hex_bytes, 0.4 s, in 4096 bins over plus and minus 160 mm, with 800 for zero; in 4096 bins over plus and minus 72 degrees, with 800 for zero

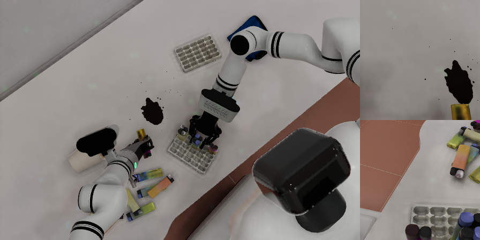R 51 1182 252, -33 76 -55, -86 0 51, 26. L -101 1133 240, 16 83 53, 90 -34 27, 22. Camera 1203, 0 97 26, 100 0 0

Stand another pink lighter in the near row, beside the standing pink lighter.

80080080080080080092967C9D576670D804427FFF
